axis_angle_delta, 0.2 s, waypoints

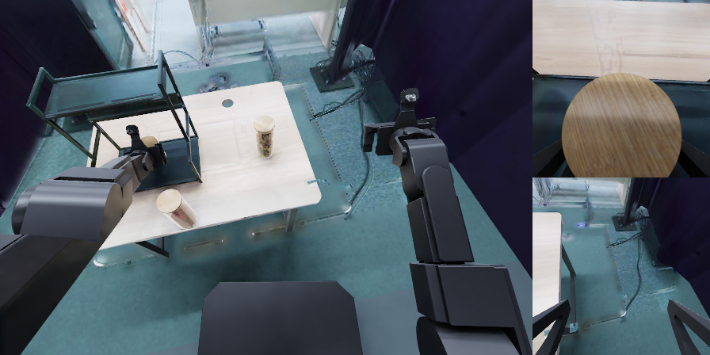R 600 -272 267, 83 -11 -55, -3 -99 15, 99. L 679 426 68, 73 17 -66, 24 -97 1, 65. Base. Camera 218 25 732, 47 2 -88, -1 -100 -2

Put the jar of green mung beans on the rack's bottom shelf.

right position: 0.0 0.0 -0.2
left position: 0.5 0.2 -0.2; rotation: 0.08 -0.93 0.37 0.8; gripper: 2.4
base: 0.0 0.0 0.0
